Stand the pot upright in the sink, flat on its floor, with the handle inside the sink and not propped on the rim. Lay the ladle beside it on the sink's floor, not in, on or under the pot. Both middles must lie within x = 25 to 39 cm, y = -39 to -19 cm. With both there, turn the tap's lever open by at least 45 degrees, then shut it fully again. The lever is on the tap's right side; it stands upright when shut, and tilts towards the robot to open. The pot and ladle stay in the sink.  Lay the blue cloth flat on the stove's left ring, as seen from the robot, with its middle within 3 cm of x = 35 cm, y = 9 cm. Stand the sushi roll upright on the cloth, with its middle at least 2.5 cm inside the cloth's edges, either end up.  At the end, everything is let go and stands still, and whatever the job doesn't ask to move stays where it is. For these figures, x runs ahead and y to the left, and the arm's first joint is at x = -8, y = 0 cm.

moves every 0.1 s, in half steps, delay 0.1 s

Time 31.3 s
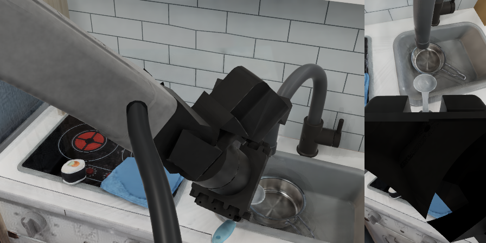C537 R521612356537575555585497447008

R589468500495490485492
R608468499495492483492
R587466499497494483492
R586466507497492483492
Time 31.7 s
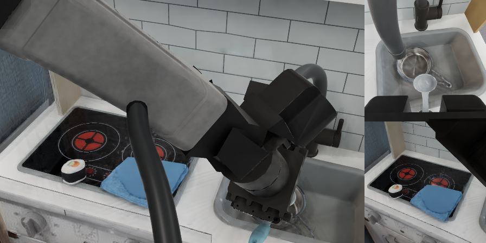C537 R530612355536576554586495450008

R591470514496492487492
R608470519497492485492
R585470511499496486492
R580474520499494486492
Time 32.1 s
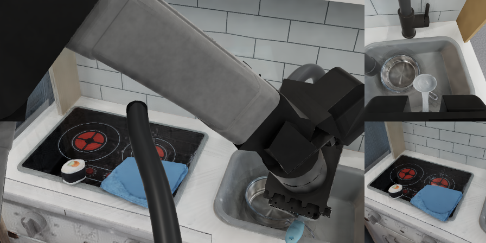C537 R543612358536576555588493453008

R582480531496494487492
R595486539496492487492
R588498544493492484492
R579510549491492482492
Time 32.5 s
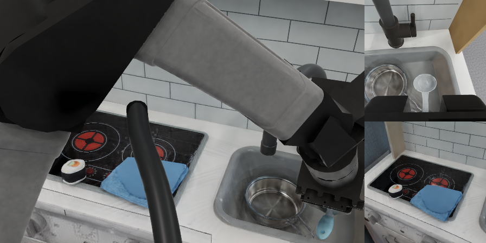C537 R554615362535576555589491456008

R562508542491494482492
R548522541491494482492
R542526538491498482492
R538516527491500482492
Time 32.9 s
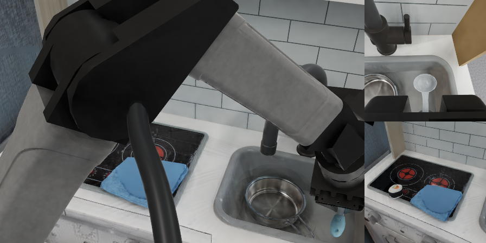C537 R559622368534576555591489460008

R530518515492500486492
R531512510494502487492
R530514505494502489492
R524508504494502491492
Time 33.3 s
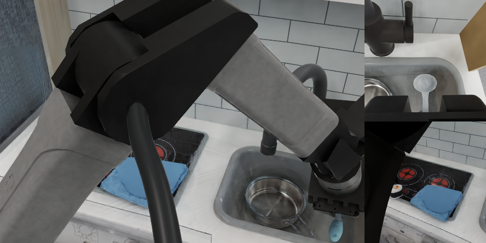C537 R560629371535576555591486461008

R524506504494502491492
R526500505494502489492
R526500505494502489492
R524500504494502491492
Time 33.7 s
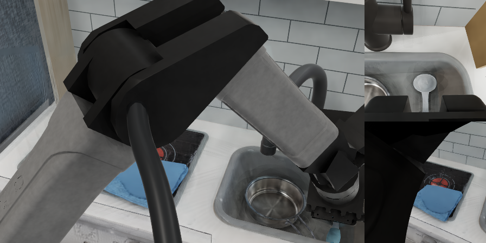C537 R560633371534577554591487461008

R524500504494502491492
R523500506494502491492
R523502506494502491492
R522502504494502491492
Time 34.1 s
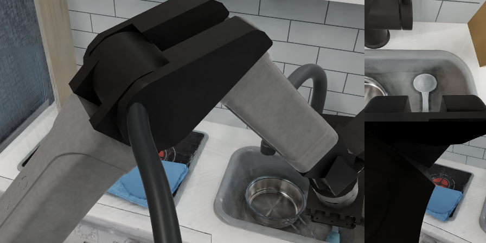C537 R560635371535577554591487461008

R520500504493502493492
R518498503493502493492
R518496503493502493492
R518496503493502493492
R518496503493502493492
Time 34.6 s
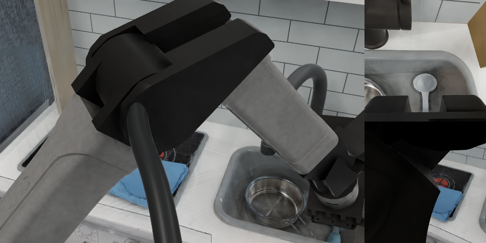C537 R560635371535576554591486461008

R516496501493502493492
R511494498495502495492
R509494497
R507496497
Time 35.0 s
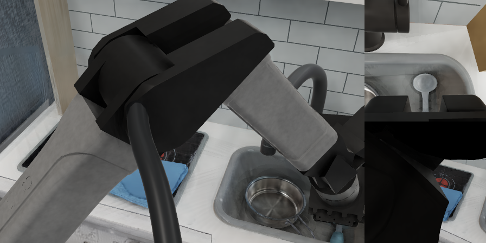C537 R562635372537577552590483461008

R504496499
R502496500
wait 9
R502496500
hold
hold
hold
hold
R502498498500500500514
R502498500500500500512
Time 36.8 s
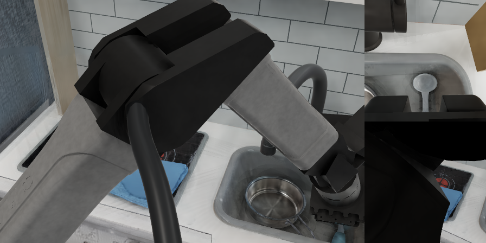C537 R562635371538577551590482461008

R502498500500500500511
hold
hold
hold
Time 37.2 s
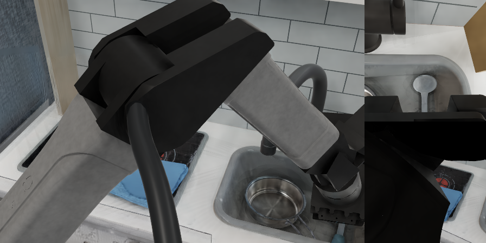C537 R563635372538577551590482461020

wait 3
R504482503503500496500
R509464506505500493500
R505446495505500495500
R499428484507502497500
R483404471509506504500
R475386459515510507500
R456378460516516513500
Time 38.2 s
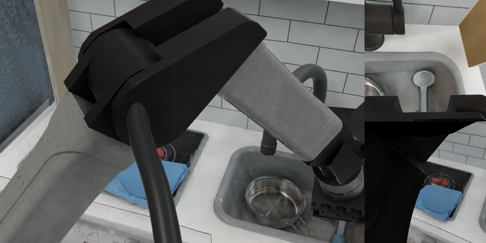C537 R561629368536579550590484459020

R443382465515518519500
R437392477515518521500
R440396483513518519500
R451428491514516515500
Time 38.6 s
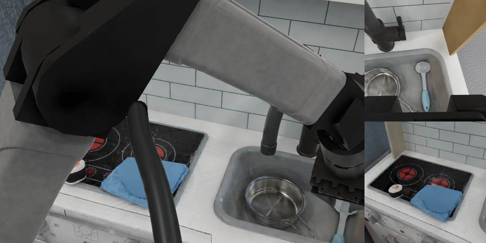C537 R553610361533581549587495450020

R467452494513514508500
R473474493511510508500
R473486491509508508500
R473490493507506507500
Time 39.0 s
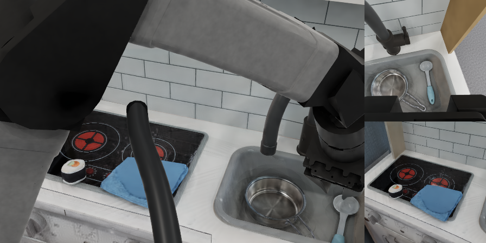C537 R551606361533580549584499445020

R476488496507504505500
R480484498506502503500
R480484498506502503500
R480484496506502503500
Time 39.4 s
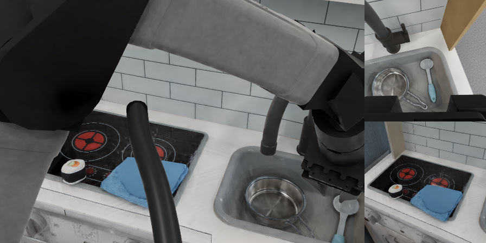C537 R550606360533581549583500444020

R486486499
R492492499
R494500499
R496504499
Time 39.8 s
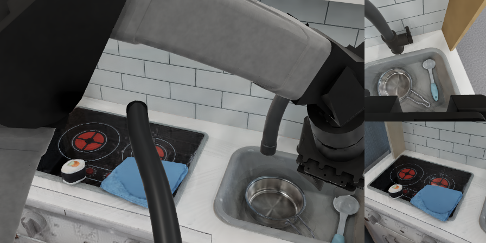C537 R548604360532580551583502444020

hold
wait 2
R507496518511494494487
R514488535520488489487
R519482554531484487500
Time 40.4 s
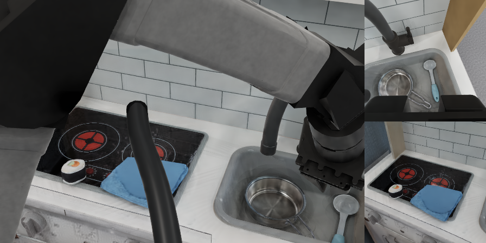C537 R550604362534576555584502445000

R519476564537480486506
R516478570541478487500
R510486571540476491500
R508496570540476495500
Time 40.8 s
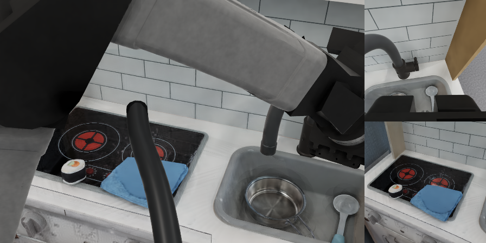C537 R555597371537560571588501453002

R506506570537474497500
R504524570536474500500
R502534569534474502500
R501544571530476505500
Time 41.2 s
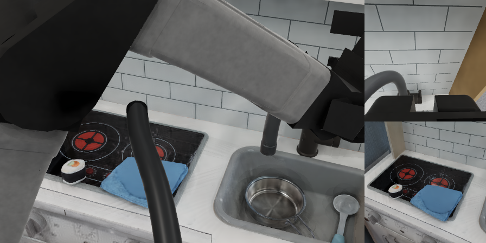C537 R561589384533533588594498465002

R500550569525478509500
R503550563519482509500
R501536553513486508500
R505524550509490504500
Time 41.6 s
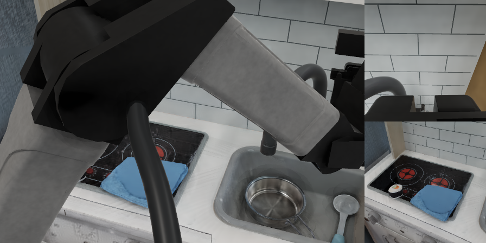C537 R561594390527523594596502472002

R510520545506494501500
R513526543
R511534539
R512536537
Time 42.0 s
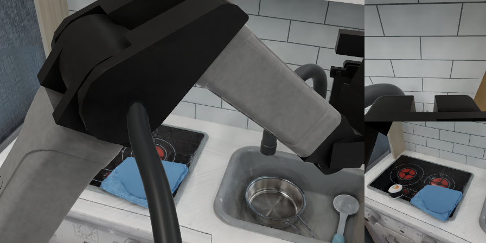C537 R562595395524520595597504475002

R514532533
R517530531502500498500
R517530531
R515532529
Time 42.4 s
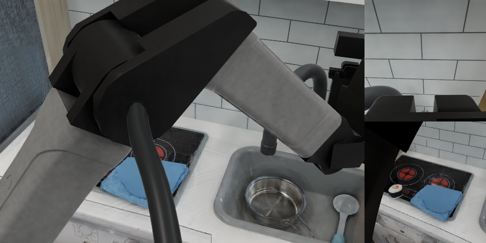C537 R562596397523518596597503476002

R512530524
R513526521
R513522517
R515522517
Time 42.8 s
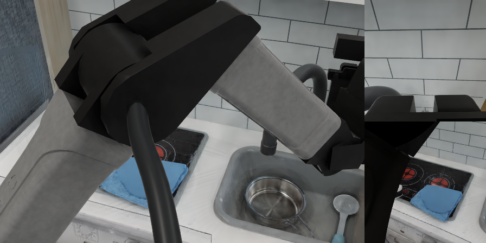C537 R562597398522519596597504477002

R515522517
R508522514
R503516509
R504504503
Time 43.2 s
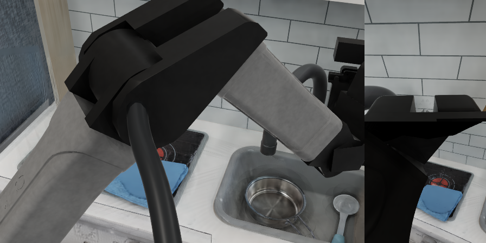C537 R563600400522519596597504477002

R506498501
R504496499
hold
hold
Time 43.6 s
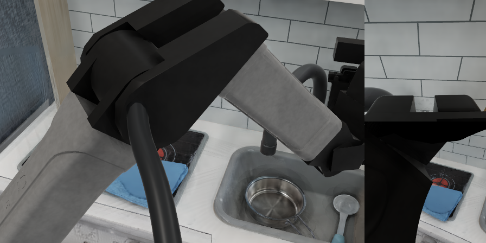C537 R564600401523518596597504476002

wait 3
R500516498493504503500
R500530500487508504500
R501538496483510505500
R500536498482508501500
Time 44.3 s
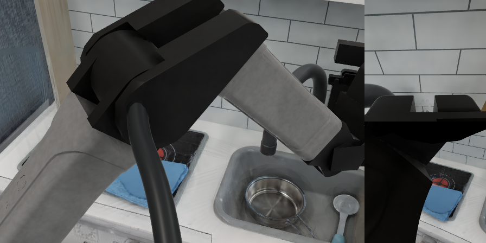C537 R564602400524522594596506474002

R496542487482504501500
R494550477482500501500
R490554466482496501500
R486560455481492503500
